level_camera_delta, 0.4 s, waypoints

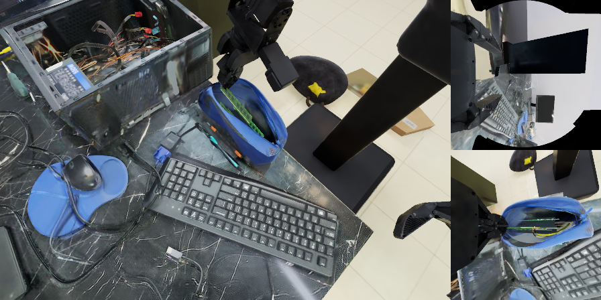R 7 434 400, -20 96 19, -83 -6 -56, 3. L 333 426 -21, -81 28 -52, -54 -3 84, 108. Camera 565, 2 90 44, 100 -2 0

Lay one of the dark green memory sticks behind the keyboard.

R505444494498499501497
